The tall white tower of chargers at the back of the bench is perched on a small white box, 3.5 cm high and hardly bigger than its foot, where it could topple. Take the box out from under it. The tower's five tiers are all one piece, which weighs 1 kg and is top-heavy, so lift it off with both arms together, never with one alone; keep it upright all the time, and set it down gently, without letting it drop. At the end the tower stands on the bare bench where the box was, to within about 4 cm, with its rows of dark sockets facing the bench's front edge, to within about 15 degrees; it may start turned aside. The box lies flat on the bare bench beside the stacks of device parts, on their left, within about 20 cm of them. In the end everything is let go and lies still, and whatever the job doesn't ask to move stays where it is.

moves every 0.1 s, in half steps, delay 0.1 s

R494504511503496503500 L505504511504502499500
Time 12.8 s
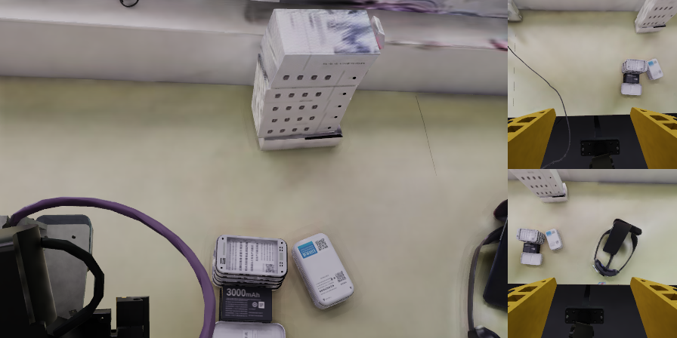C561 R609639295494588547599501511093 L476640284500586551600498504093

R488510522507494504500 L514510523507506499500
R477520545515486510500 L526518547514512495500
R464526563521478516500 L538520566524516493500
R462514564525478515500 L538512566526516492500
R456506573531474515500 L544506574531518489500
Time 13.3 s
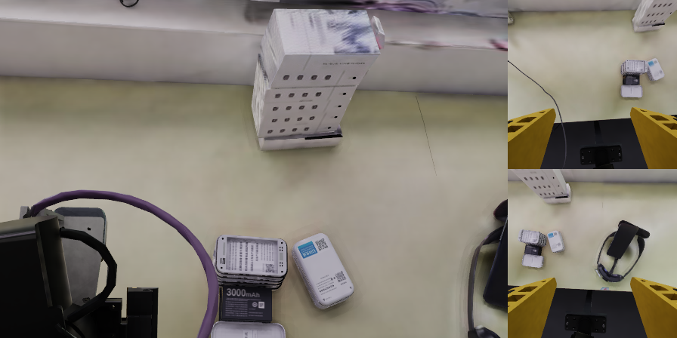C561 R607645300488587548599505515093 L478646289503586552600497499093

R453506581534470515500 L548498581538518488500
R451510578532470516500 L550500580536518488500
R449512583532468516500 L552500583537520486500
R446512588534466518500 L552494589540520487500
R448510584534468518500 L549498586537520486500
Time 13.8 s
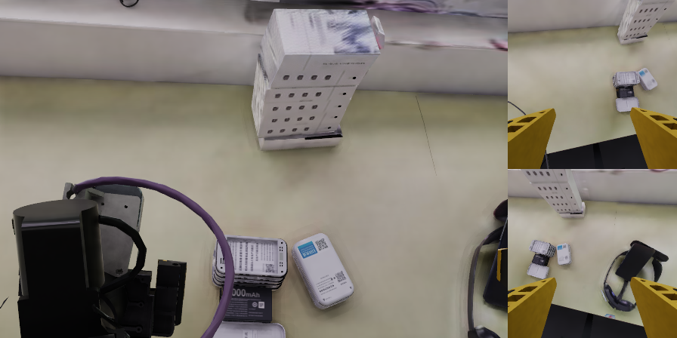C561 R601650312474578557596511527093 L485652301512577562599494488093

R446510585535468516500 L552502589536522485500
R445508584536466518500 L554504593536522485500
R446504580535468516500 L554504587536522485500
R445506581536466518500 L556502587536524485500
R442506581538466519500 L556500590538524485500
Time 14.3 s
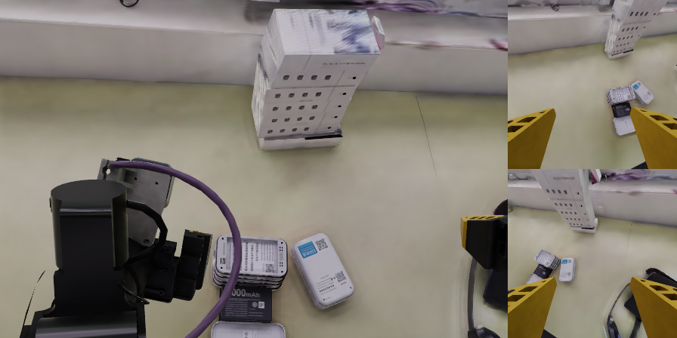C561 R594657326458566562589517542093 L493658315524566571597491476093

R445504575536468518500 L555496586537522486500
R444506574538466516500 L557498584537524486500
R442502575539466518500 L558496586538524485500
R445502570538468516500 L555494580536524485500
R444504571536468518500 L558498580536524485500
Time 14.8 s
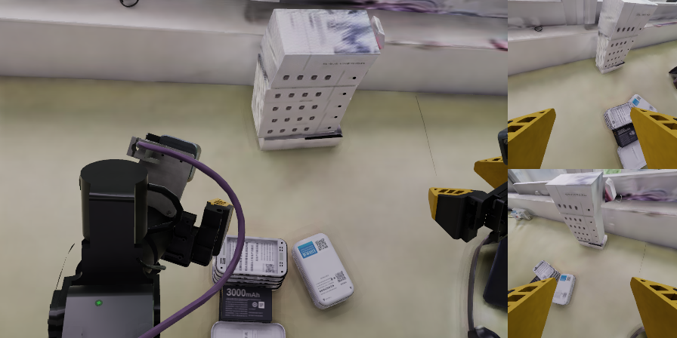C561 R587663340443552564580518557093 L500664329535553577593490464093

R442506570536466518500 L559496582537526486500
R447502566536468518500 L558496575537526486500
R446496568538468519500 L558496575537526486500
R444482574542468521500 L560492576538526485500
R445472573541470519500 L557484573537526486500
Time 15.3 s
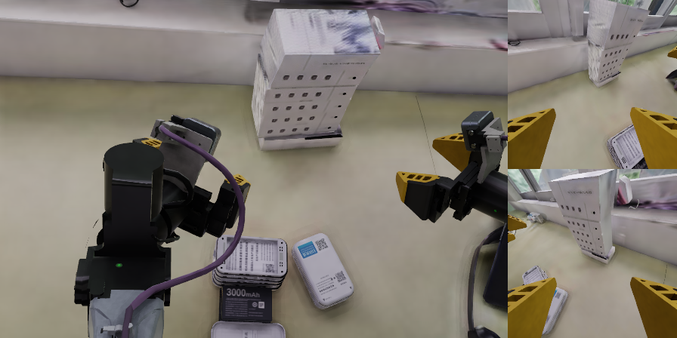C561 R580673352430538560569517570093 L508672343547540579588491453093

R444476571539468520500 L559478579540526487500
R444478568539468520500 L559468582544526485500
R448482564536470520500 L558466577543526487500
R451488553534472518500 L554470565538526488500
R457484542529474516500 L549470553534522489500
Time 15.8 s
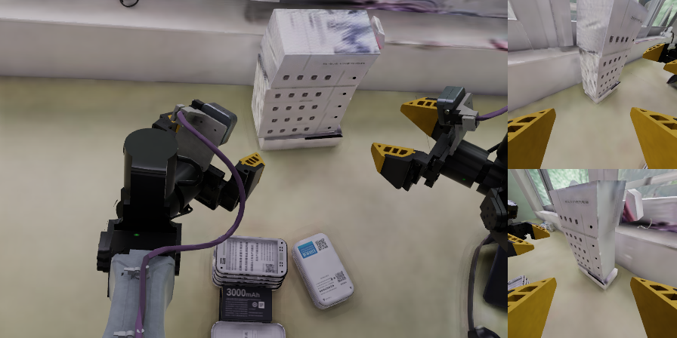C561 R573677366418519554557511582093 L516679357557526578581493442093

R461480535527476513500 L543468545533520491500
R466480528522480512500 L539470537528518492500
R469484522520482509500 L536472532523518492500
R471488516515484507500 L532476525520516492500
R474492514513486507500 L529478519519514493500
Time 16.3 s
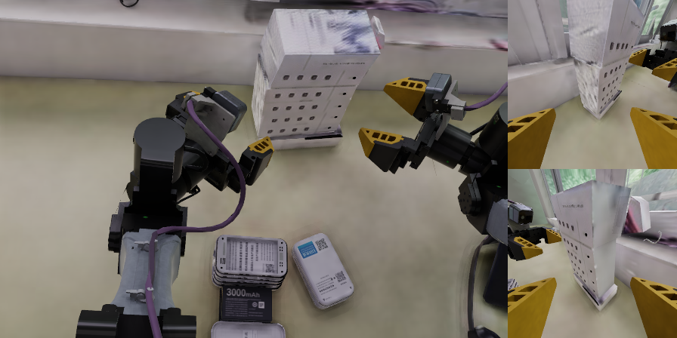C561 R569677373413508548548505587093 L520679364563515576577498436093

R476494512511488506500 L528482517517512495500
R477498511510488504500 L528484517514512495500
R476498512510488504500 L528484517514512495500
R477498511508490506500 L525484515513512496500
R480498505507492504500 L522484509510512496500
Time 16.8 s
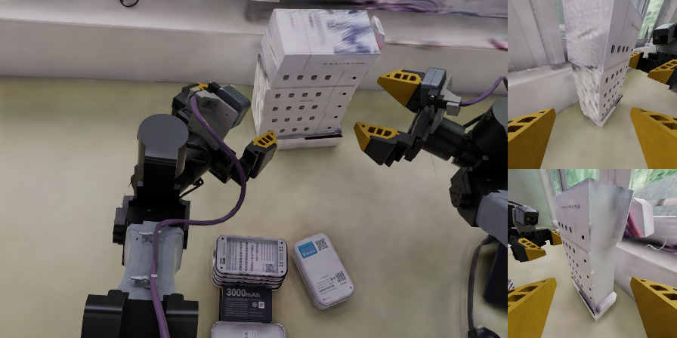C561 R567677376411503545545502589093 L522680368566510575575500434093

R482498501506492503500 L520484506510510496500
R484496501504494501500 L520484503509508497500
R484496501504494501500 L517486503509508497500
R486498500503494500500 L517486503506508497500
R486500500503494500500 L517486503506508497500
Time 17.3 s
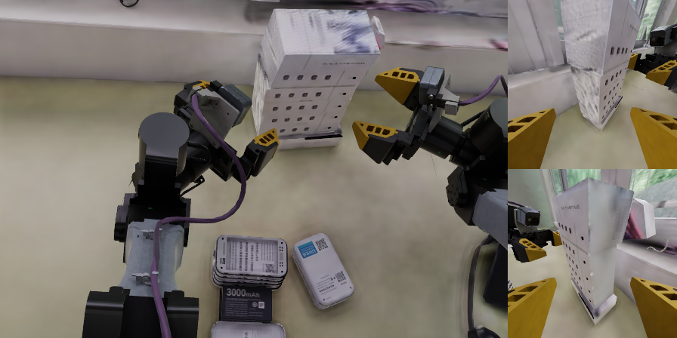C561 R567677377410502544544502590093 L523679368567509574574500433093

R484500501503494500500 L517488503506508497500
R486500503503494500500 L517488503506508497500
R486500503503494500500 L517486503506508497500
R486502500 L517488503506508497500
R486504500 L517488503506508497500
R486506500 L517488503506508497500
R487506501 L517486503506508497500
R487506501 L517488503506508497500
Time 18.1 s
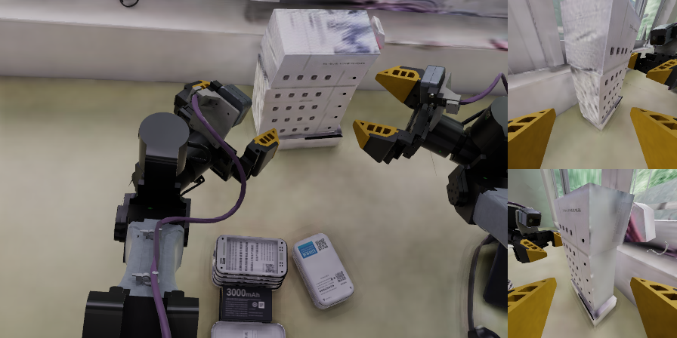C561 R566677377410501543543501590093 L523679368567508574574500433093

R486506500 L514490503506506497500
R487506501 L513494502506506497500
R487504501 L510494502504504499500
R487506501 L510492502504504499500
R487506501 L510492502504504499500
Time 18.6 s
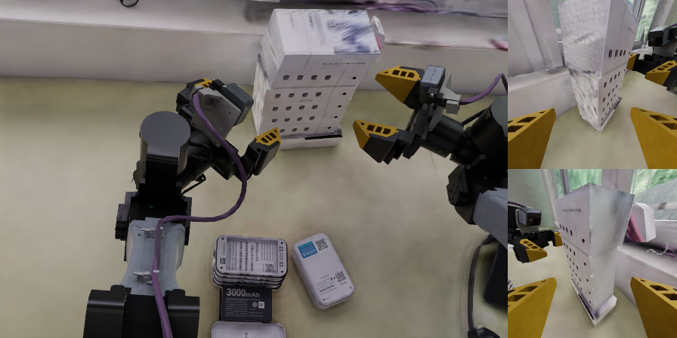C561 R566677377410501543543501590093 L523679368568507573573501432093

R487506501 L510492502504504499500
R487506501 L510492502504504499500
R487506501 L510492502504504499500
R487504501 L510492502504504499500
R490502498 L510492502504504499500
R494500500 L507496502
L503498500
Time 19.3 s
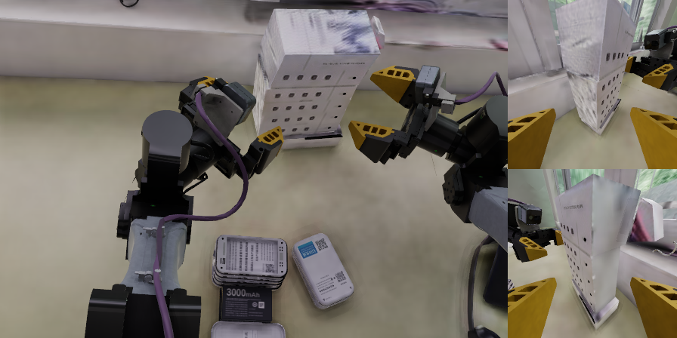C561 R565677377409501541541501591093 L524678369569506572572502431093

hold
hold
hold
R496506510500498500500 L500504511500506500500
R491510520500494500500 L502508523500514500500
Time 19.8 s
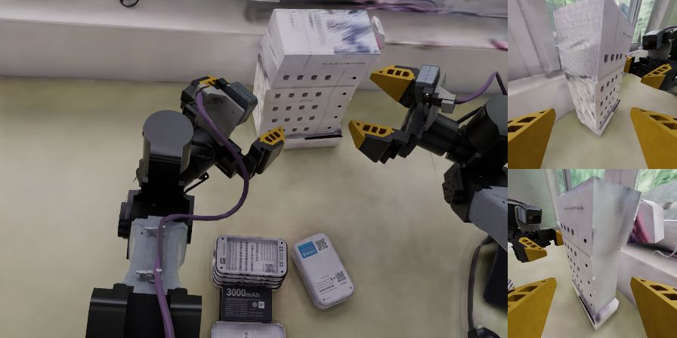C561 R565677377409501541541500591093 L525677369570505572572502430093

R484520535499488501500 L505516540497526500500
R477530545494484500500 L505530548493534501500
R467532535492484500500 L509538538489532503500
R461532521486486500500 L511546526484526504500
R455524502486488500500 L521544510482520504500
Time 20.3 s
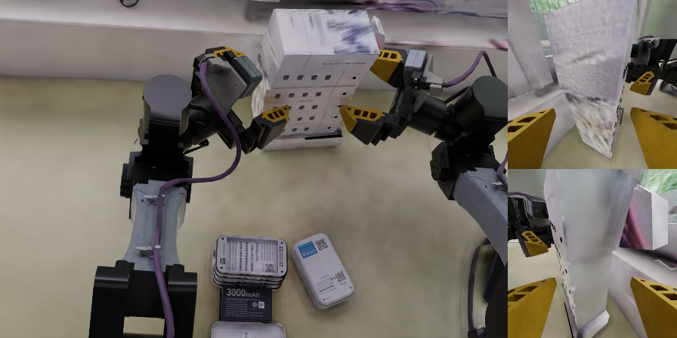C561 R561679385406499534534495594093 L529676378581500559559506420093

R451516495489492500500 L530536508484514504500
R466512494489494500500 L518532502486508503500
R476510495492498500500 L521530499486504503500
R483508500492500500500 L521530499486504503500
R493502501492500500500 L514520500489502503500
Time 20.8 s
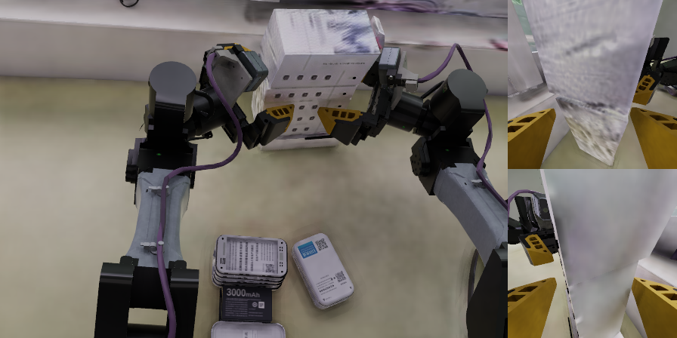C561 R553680384404500528528498596093 L532677380585501553553505415093

R496494501493502501500 L507510502489500503500
R497494503494502500460 L500514500489500503460
R500496503494502500460 L497514500489500503460
R497496500494500500460 L499514499489500503460
R499496501494502500460 L499514499489500503460
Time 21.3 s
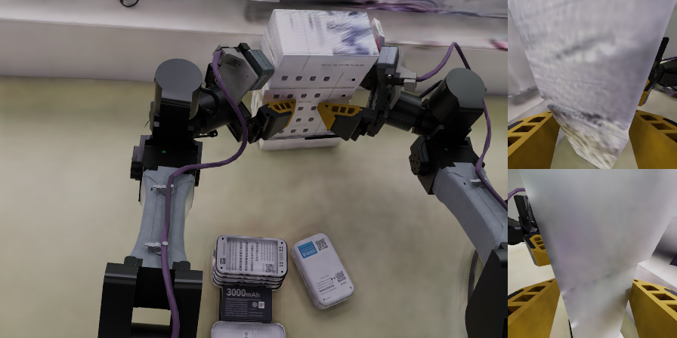C561 R552680384404500528528498596078 L534677380585502552552504415075

R499496501494502500460 L497516500489500503460
R500480500 L496498499491500503490
R503464500 L494482497491498503490
R503466500 L496484499491498503490
R503466500 L496484499491498503490
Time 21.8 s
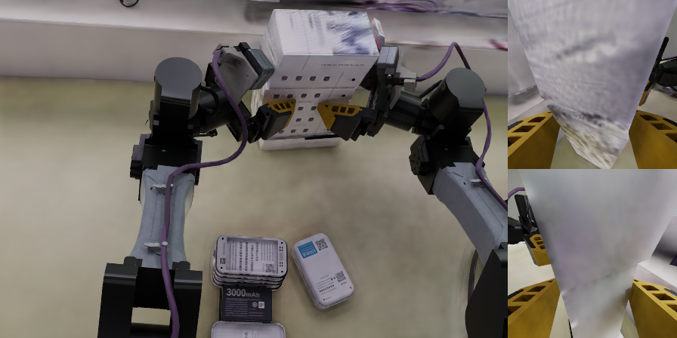C561 R552680384404500528528498596078 L534677380585502552552504415075

R503466500 L494484497491498503490
R503466500 L494484497493498501490
R503466500 L496484496493498501490
R501466499 L496484496493498501490
R503464500 L494484497493498501490
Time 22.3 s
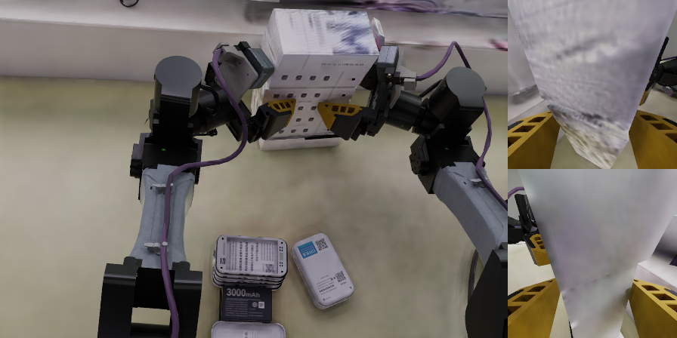C561 R552680384404500528528499596078 L534677380585503552552503415075

R503464500 L494484497493498501490
R503464500 L496484496493498501490
R503466500 L496484496493498501490
R503464500 L494484497493498501490
R503466500 L494484497493498501490
R503466500 L494484497493498501490
R503466500 L497484497493498501490
R503466500 L494484497493498501490
R503466500 L497486497493498501490
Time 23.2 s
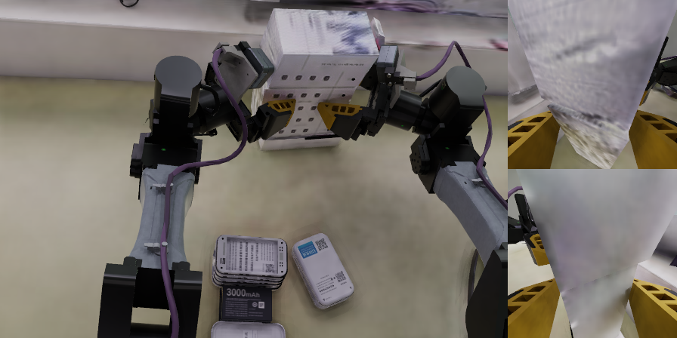C561 R552680384404501528528499596078 L534677380585503552552503415075

R503466500 L497486497494498503490
R501468499 L496486499494498503490
R501470499 L496486499
R501470499 L497486497
R501472499 L496486496
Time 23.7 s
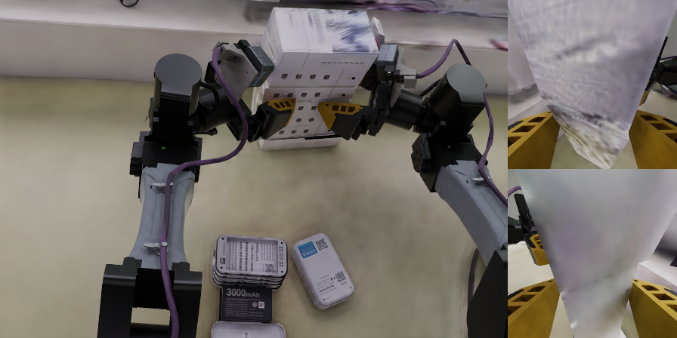C561 R552680384404502528528501596078 L534677380586504552552501414075

R501470499 L494486497
R501470499 L494486497
R501470499 L497486497
R501472499 L497486497
R500466500504500501490 L499480499503498503490
R500462500507500502490 L500472500507500502490
R500452500507500502490 L500456500508500503490
R500440500508500503490 L500438500508500503490
R500426500510500502490 L500420500510500502490
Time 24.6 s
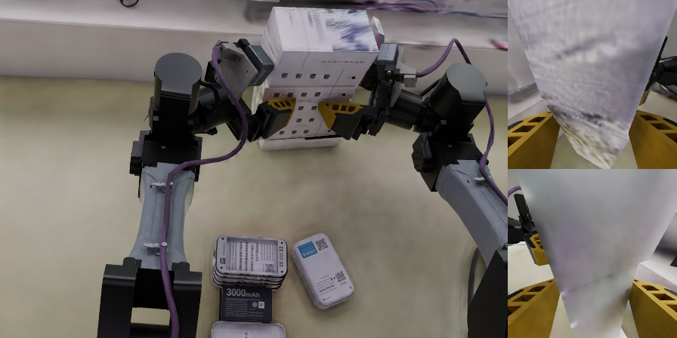C561 R552680384404503528528503596078 L534677380586504551551499414075

R499414501513500502490 L499402499513500502490
R504406496516502502490 L503390492516500502490
R507396490521502502490 L507376487521500502490
R523398466527506502490 L522376465525504503490
R539398446530508502490 L536376445528506503490
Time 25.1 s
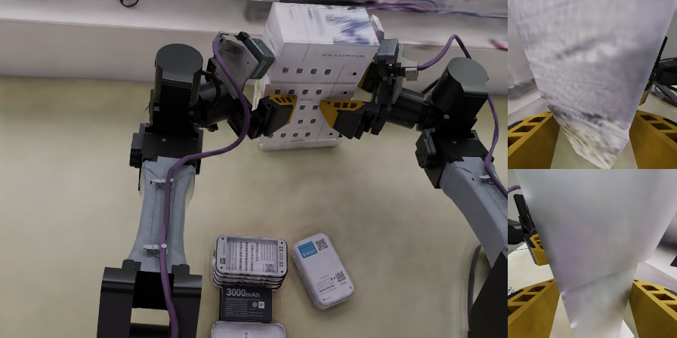C561 R552679383404506528529511595078 L534676380586508550551491414075

R551400429535508502490 L551378429534508503490
R552402427541506502490 L558380427540506504490
R543406444547506502490 L550384443545504504490
R543410444548506501490 L548390443547504502490
R546414441548506501490 L548394440547506502490
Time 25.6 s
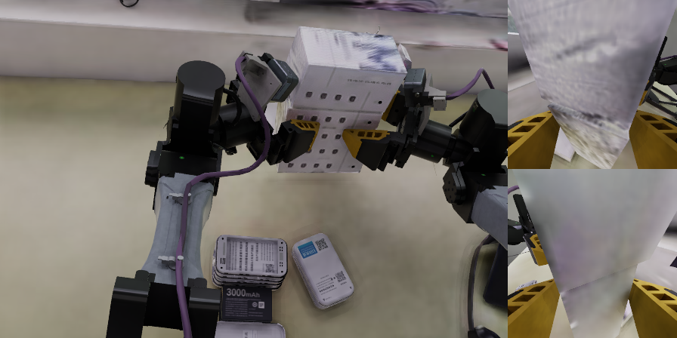C561 R561678369406508534535518592078 L542674367589511544545485412075

R542416448547506499490 L542396446545504501490
R542414446550506499490 L543396444547504499490
R543416441550506499490 L548398440547504499490
R538420450548506498490 L540402450545504498490
R530432462548504498490 L535416461544502499490
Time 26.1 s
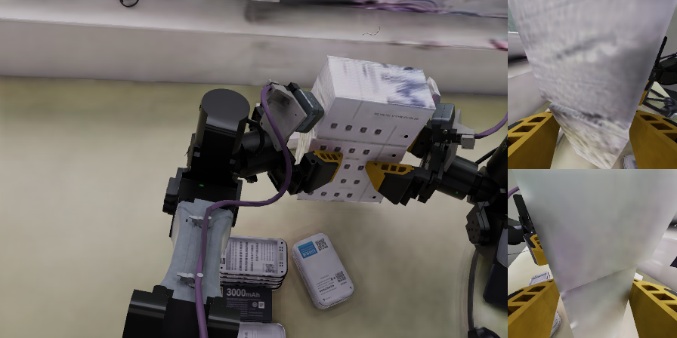C561 R569678357408508539540517590078 L550674356592511538540486409075

R525444471547502497490 L527432468544500499490
R517468480544500497490 L517460475541498499490
R510484490542500498490 L513478485538498499490
R506490500542498498490 L510488493541498499490
R504504504540498498490 L509506497538496499490
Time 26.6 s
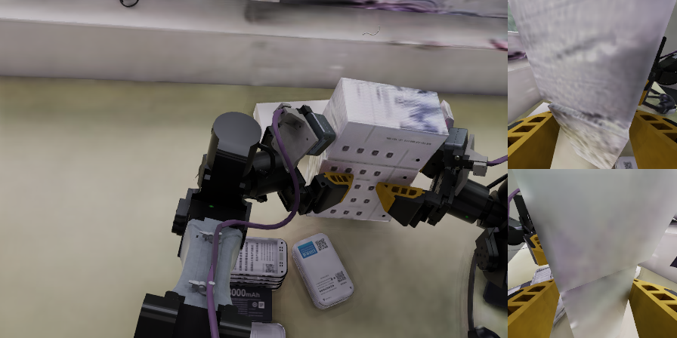C561 R573680351409507542542513590078 L554676350593508536537490408075

R506524506534498498490 L508528500531496501490
R506538503530500499490 L508544500525496500490
R506538503527500499490 L508544500523498503490
R506528503527500499490 L507536499524498502490
R506518503528500498490 L507524499524498502490
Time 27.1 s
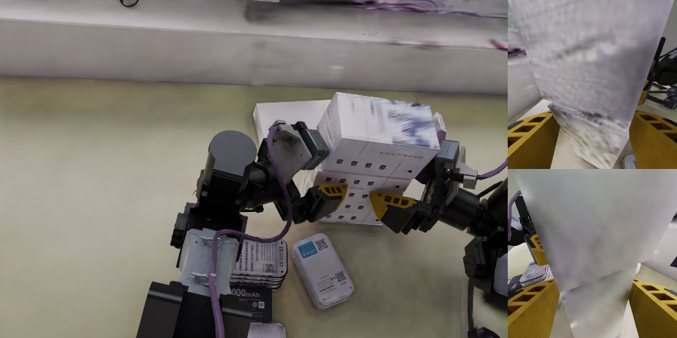C561 R573687351409505542542509590078 L554684350593506537537494407075

R506514503528500498490 L507520499524496502490
R506518503524500499490 L506524497520496503490
R506524503521500499490 L506528497517496503490
R504528501518500499490 L506534497515496505490
R504534501516500499490 L507538496513496504490
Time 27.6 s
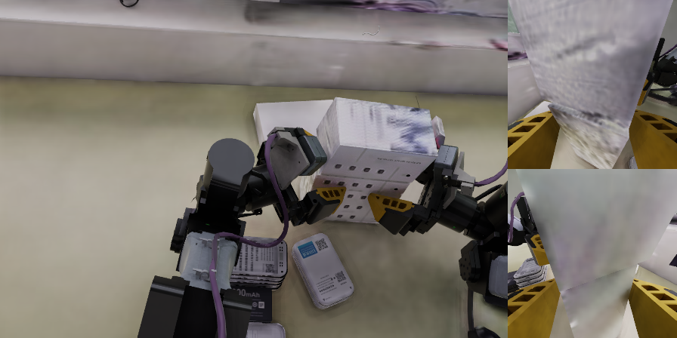C561 R573688352409503542542503591078 L554685351593502537537499407075

R504536501513500499490 L504540496510496504490
R504538501510500499490 L504544496507496504490
R504542501508500500490 L504548496506496506490
R503542500507500499490 L504548496503496506490
R503542500 L504546496501496507490
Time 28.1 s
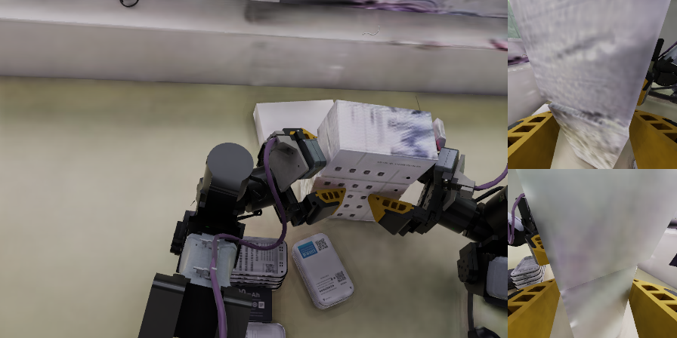C561 R573689352409501542542499591078 L554686351593500536536503407075

R503542500 L504546496500496506490
R503542500 L504546496498496507490
R503542500 L504546496498496507490
R503540500 L504546496498494507490
R501540499 L504546496497494506490
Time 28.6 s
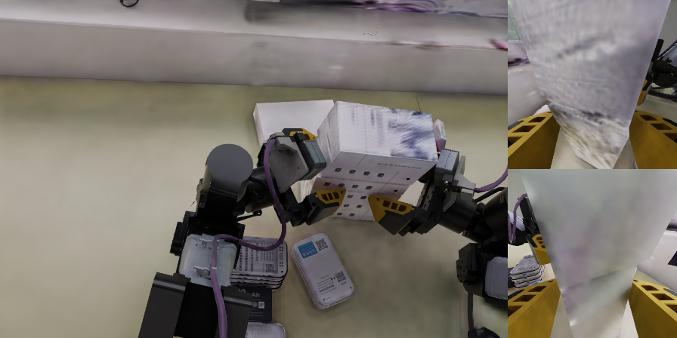C561 R573689352409500541541498591077 L554686351593499536536505407075

R500540500 L504546496497494506490
R500538500 L504546496497494506490
R500538500 L504546496497494506490
R500538500 L504546496497494506490
R500538500496504499490 L503546497497496506490
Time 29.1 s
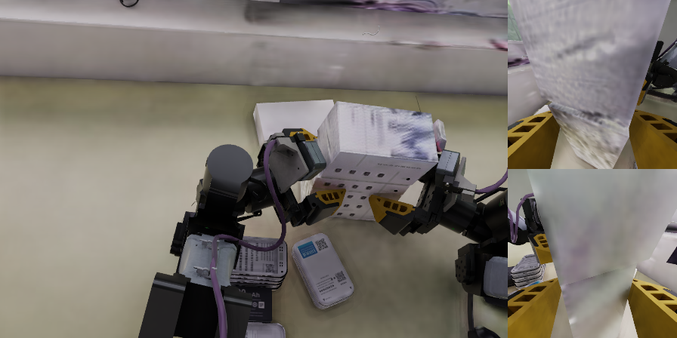C561 R574689352408498540540496591076 L554686350593499536536505407075

R501538501493504498490 L504544499496496507490
R501538501493504498490 L504544499494496506490
R507520504496504499490 L501524499494498503490
R514500506501502499490 L499502499497500500490
R514502506501502499517 L499502499497500500519
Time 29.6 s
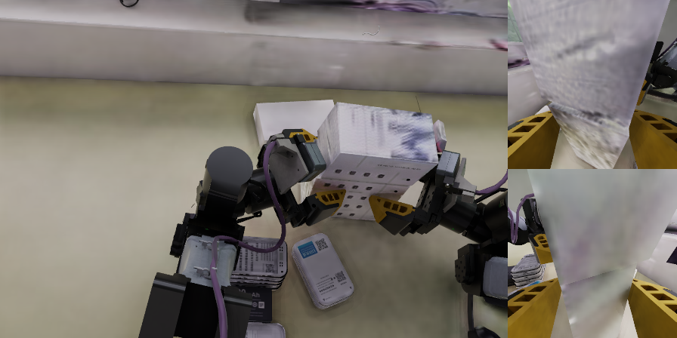C561 R574689352408498540540495592076 L554686350593499537537506407075

R510502504500502500517 L499504499497500500519
R508502503500502500516 L499504499497500500517
R508504503 L497504500
R508504503 L493502501
R508502503 L493502501
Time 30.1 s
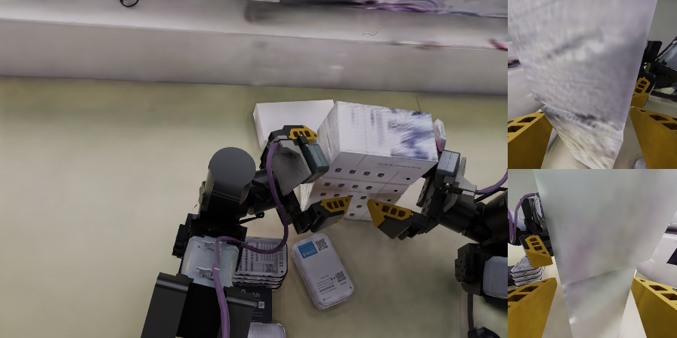C561 R574689352408498540540495592092 L555686350593499536536506407092

R518500499 L484502498
R526500495 L473500495
R548498484501506499500 L451498486497496500500
R566498473501508499500 L431488480499494499500
R564492460497512497500 L408476491499490504500
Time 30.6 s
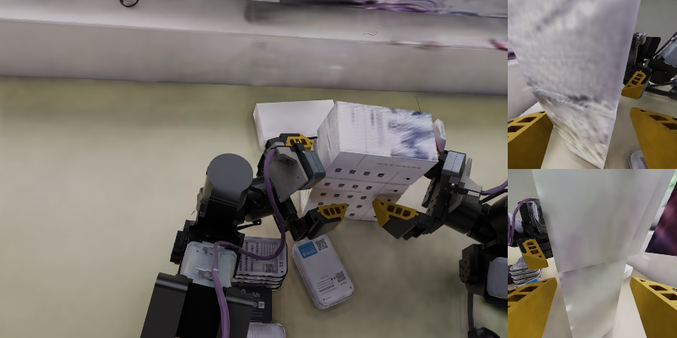C561 R577690352409498542542496590092 L554691348593501537537502407092

R555476453497516494500 L395454504501490507500
R530460462503510494500 L421444507504496507500
R515450472506512492500 L433458520497496511500
R509460478502514490500 L440476530491498517500
R509474478494518491500 L444480537488498517500
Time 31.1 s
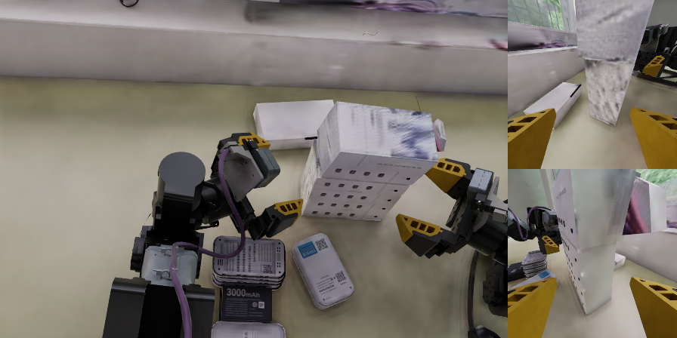C561 R585689345413501549549500587092 L538693350589507545545502411092

R509478486497516494500 L445484553488496517500
R506484492500512494500 L442502561484494518500
R503490492499508496500 L449522563480492519500
R500488492500506494500 L454548556474492519500
R502482493501504496500 L457562545470490518500
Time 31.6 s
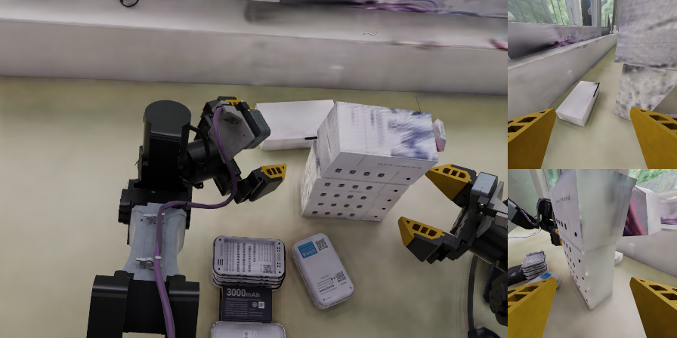C561 R586688344416505554554503584092 L531690363586517547546508412092

R500480492504502496500 L458556537471490514500
R500480492504502496500 L460540530477490511500
R499480490504502496500 L461526526480492508500
R497480491504502496500 L466514519484494507500
R497478491507502496500 L467510515486494505500
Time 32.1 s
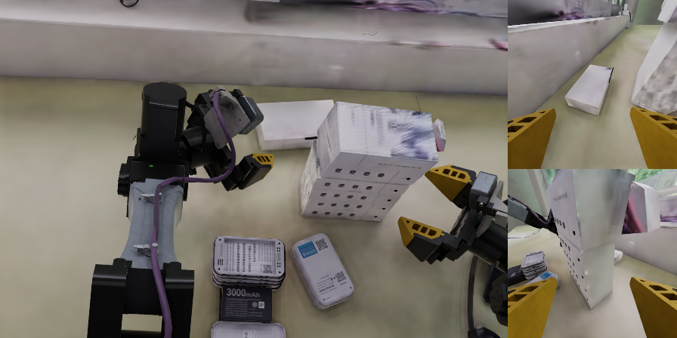C561 R586688344416506554555504584092 L528699371583529548549504413092

R496478490507500496500 L469510511487494504500
R496478490507500496500 L470510512489494503500
R493478490506500497500 L470508515489494503500
R493478490504500496500 L469508516489494503500
R493478490504500496500 L470502512490494501500
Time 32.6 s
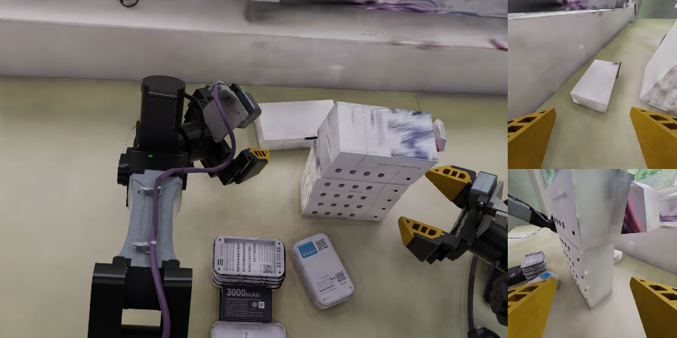C561 R586688344416506555555504583092 L527701374581533549550504414092

R493478490504500496500 L472500505489494500500
R493478490507500496500 L473498501490496498500
R493478490507500496500 L476496501492496497500
R493478490507500496500 L476494501493496498500
R493478490507500496500 L476494501493496498500
